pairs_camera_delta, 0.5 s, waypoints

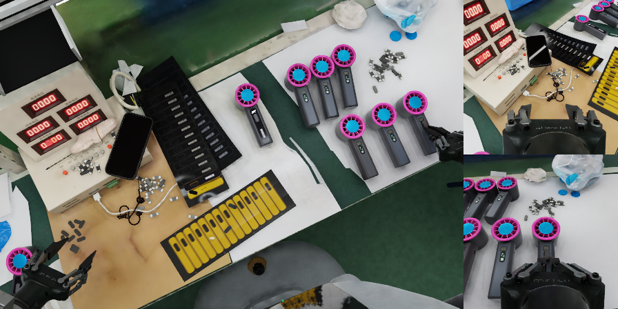R 458 -60 1004, -24 -46 85, 94 -34 8, 8. L -299 182 846, 27 -42 87, 92 39 -10, 61. Camera 1010, 0 -24 -97

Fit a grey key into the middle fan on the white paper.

R: position x=+0 y=+0 z=+0 grip=+9 | L: position x=+0 y=-1 z=+0 rotation rx=-0.1 ry=-0.3 rz=-0.5 grip=+1
